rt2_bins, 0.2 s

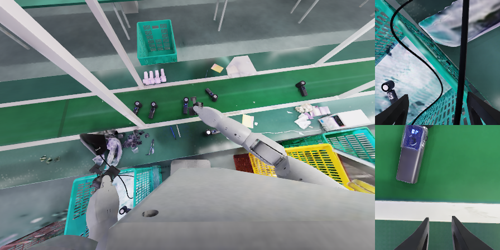R 558 -6 128, 36 7 -93, 19 -98 0, 24. L 85 554 146, 10 42 -90, 83 -54 -16, 62. Base. Camera 162 58 919, 33 -1 -94, 0 -100 1

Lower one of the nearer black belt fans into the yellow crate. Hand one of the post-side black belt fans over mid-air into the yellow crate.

0 128 128 128 128 128 128 175 128 128 128 128 128 128 77 128 128 128
